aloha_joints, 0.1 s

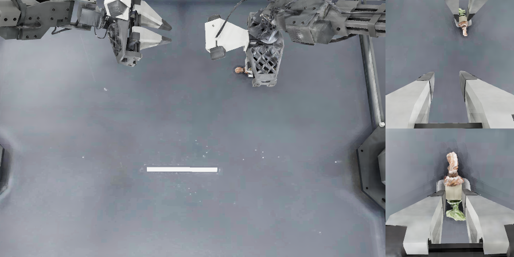R joints -39 19 20 0 50 -39, 231 -157 20, -1 2 -100, 100 4 -1, 15. L joints 46 17 27 -103 42 132, 261 36 105, 1 -90 -44, -100 -1 -1, 24. Camera -141 -7 810, 28 -2 -96, 0 -100 2
[0.807, 0.305, 0.479, -1.789, 0.740, 2.308, 0.38, -0.683, 0.325, 0.350, -0.006, 0.881, -0.689, 0.24]

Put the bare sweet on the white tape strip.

[0.807, 0.305, 0.479, -1.789, 0.740, 2.308, 0.38, -0.683, 0.325, 0.350, -0.006, 0.881, -0.689, 0.15]
